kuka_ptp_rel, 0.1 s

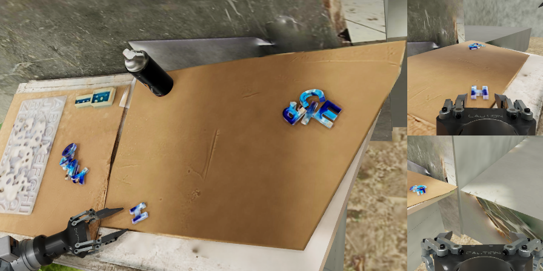R joints -108 44 86 87 30 -7 -71, 296 -557 223, 70 41 -58, 51 -86 1, 101. L joints 90 -45 -37 -63 -39 -39 73, 240 359 24, 52 -80 -31, -84 -54 0, 51. Camera 175 -202 704, 33 47 -82, 18 -88 -44

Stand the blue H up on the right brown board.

L: PTP_REL {A1 -0.35, A2 -0.31, A3 0.37, A4 -0.12, A5 0.54, A6 0.13, A7 -0.51}
L: GRIP(51.6)
